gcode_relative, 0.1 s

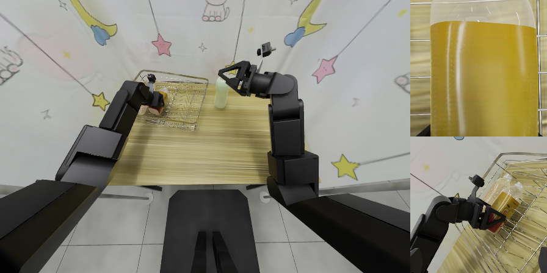R 576 -47 273, 51 85 -13, 55 -44 -72, 81. L 678 275 62, 46 -11 -88, -22 -98 0, 57. Base. Camera 217 26 508, 50 0 -87, -1 -100 0

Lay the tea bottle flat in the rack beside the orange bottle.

T1 G91 G1 X0.0 Y0.0 Z0.0 A0.0 B0.0 C0.0 S81.7
T2 G91 G1 X-0.1 Y0.1 Z-0.5 A0.0 B0.2 C0.0 S76.3
